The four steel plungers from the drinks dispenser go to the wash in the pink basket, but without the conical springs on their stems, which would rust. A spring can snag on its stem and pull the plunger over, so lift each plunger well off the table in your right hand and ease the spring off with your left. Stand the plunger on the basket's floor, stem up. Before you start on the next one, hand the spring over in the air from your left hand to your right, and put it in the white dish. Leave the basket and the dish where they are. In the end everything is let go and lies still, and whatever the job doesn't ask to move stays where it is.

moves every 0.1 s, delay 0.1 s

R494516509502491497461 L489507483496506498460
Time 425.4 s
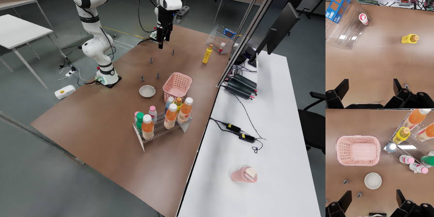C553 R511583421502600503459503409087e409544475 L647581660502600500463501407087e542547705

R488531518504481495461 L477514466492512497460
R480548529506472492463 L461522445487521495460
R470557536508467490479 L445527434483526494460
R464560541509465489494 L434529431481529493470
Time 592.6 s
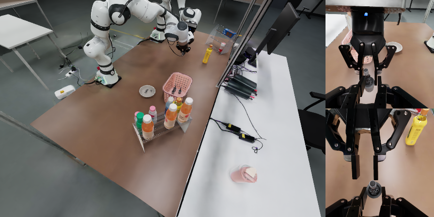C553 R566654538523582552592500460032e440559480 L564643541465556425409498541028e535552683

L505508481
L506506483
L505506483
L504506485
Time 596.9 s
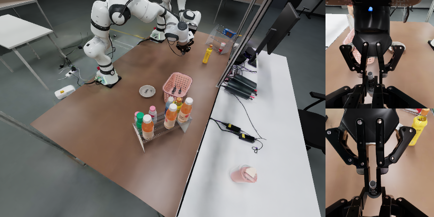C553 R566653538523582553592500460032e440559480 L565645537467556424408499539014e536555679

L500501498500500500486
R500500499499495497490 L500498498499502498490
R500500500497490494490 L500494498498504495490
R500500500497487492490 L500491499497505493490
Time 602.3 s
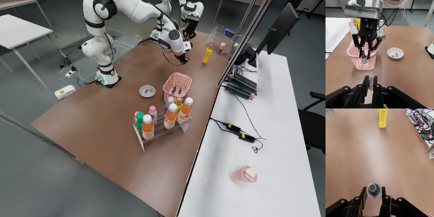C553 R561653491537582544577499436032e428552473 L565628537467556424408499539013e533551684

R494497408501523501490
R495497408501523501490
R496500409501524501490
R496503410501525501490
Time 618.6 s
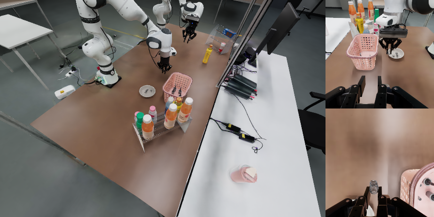C553 R514675474501600506591501459019e413544481 L565628537467556424408499539028e533551684

R428533434490498503490
R430532436490498503490
R437537445491498503490
R444541452491498503490
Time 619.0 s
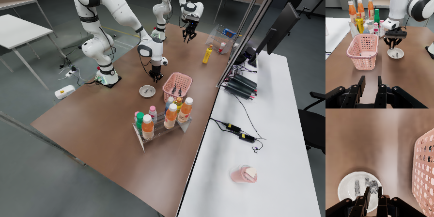C553 R496686454497600495591501459019e410544479 L565628537467556424408499539028e533551684

R458546468493498503490
R470551480494499502490
R483551492497499502490
R491549499498500502490
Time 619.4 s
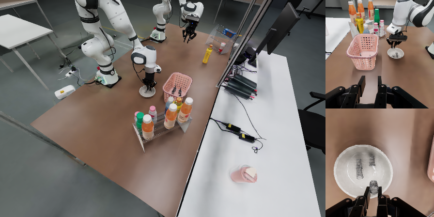C553 R486696444495599486592499460019e412545475 L565628537467556424408499539028e533551684

R495540502
R499531503
R502519502
R502511501
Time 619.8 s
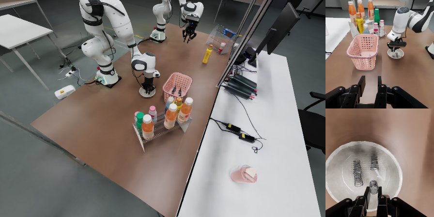C553 R484708444493599484591500459019e421549469 L565628537467556424408499539028e533551684

R501505501
R500503501
R499503502
R498503502
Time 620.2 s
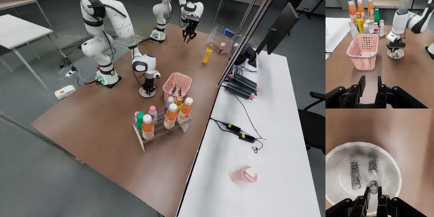C553 R485708444493599484591500459019e422550468 L565628537467556424408499539028e533551684

R498503502
R498503502
R498503502
R498502501
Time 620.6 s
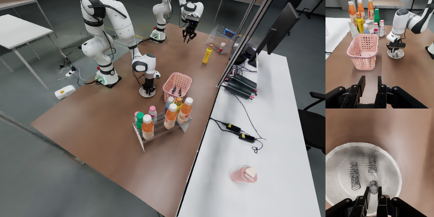C553 R485709444493599484592500460019e423550468 L565628537467556424408499539028e533551684

R498501501
hold
hold
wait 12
R500498499499500500514
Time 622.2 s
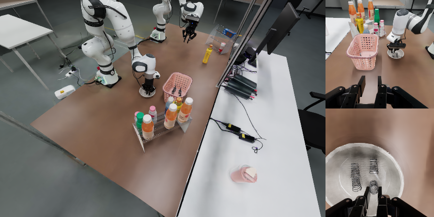C553 R485710445493599485592500460019e423550468 L565628537467556424408499539028e533551684

R500498499499500500508
R500498500499500500508
hold
hold
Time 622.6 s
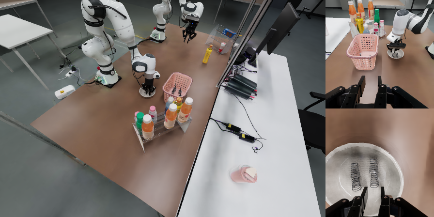C553 R485709445493599484592500460027e423550468 L565628537467556424408499539028e533551684

hold
hold
hold
hold
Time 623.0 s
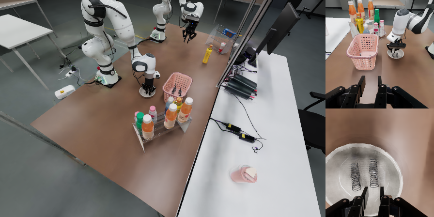C553 R485709445493599484592500460027e422550468 L565628537467556424408499539028e533551684

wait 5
R500483499
R500466499
R500451500
R499441501
R497443501
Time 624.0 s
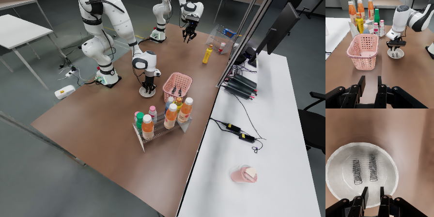C553 R486699444492598483591500459027e415546473 L565628537467556424408499539028e533551684

R495450501
R495463502
R496475503
R498487503503499500500
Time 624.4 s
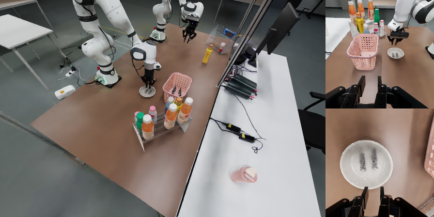C553 R485686444493598482591499459027e405542481 L565628537467556424408499539028e533551684

R500496504503499500500
R502501504504498500500
R502502504504498500500
R503502504504498500500
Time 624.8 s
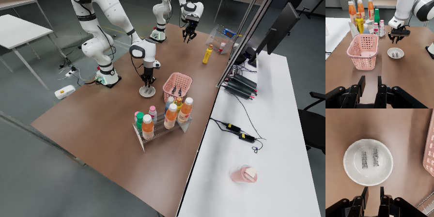C553 R484684444493598482591499459027e402542483 L565628537467556424408499539028e533551684

R503502503503499500500
R503501502
R503501500
R503501499
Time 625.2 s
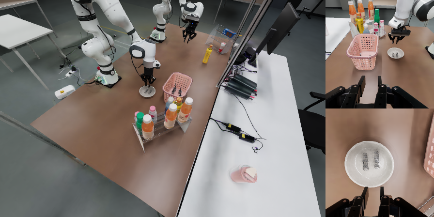C553 R484684445493598484592500460027e402542483 L565628537467556424408499539028e533551684

R503501499
R503501499
R503501500
R503501500
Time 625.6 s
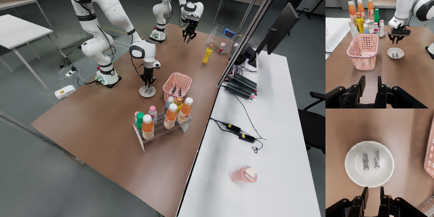C553 R484684445493598484592500460027e402542483 L565628537467556424408499539028e533551684

R503501500
R502501500
R501502500
hold
hold
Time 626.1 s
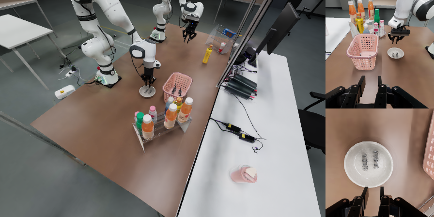C553 R484684445493598484592500460027e402542483 L565628537467556424408499539028e533551684

hold
hold
hold
hold
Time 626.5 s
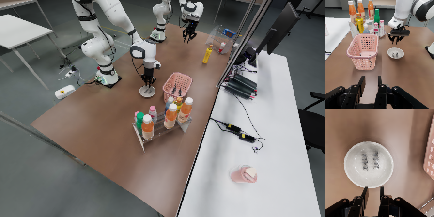C553 R485684445493599484592500460027e403542482 L565628537467556424408499539028e533551684

hold
hold
hold
hold
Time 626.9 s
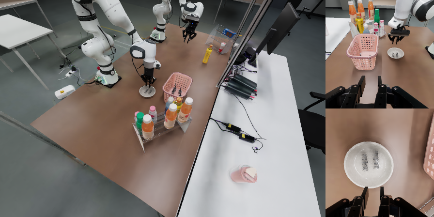C553 R485684445493599484592500460027e403542482 L565628537467556424408499539028e533551684

hold
hold
hold
hold
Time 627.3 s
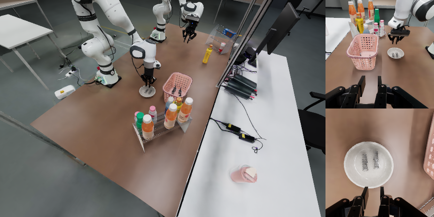C553 R485684445493599484592500460027e403542482 L565628537467556424408499539028e533551684

hold
hold
hold
hold
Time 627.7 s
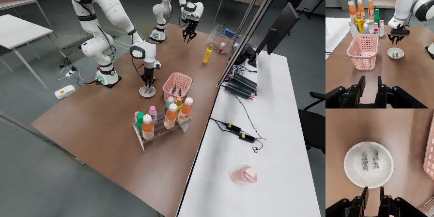C553 R485684445493599484592500460027e403542482 L565628537467556424408499539028e533551684

done
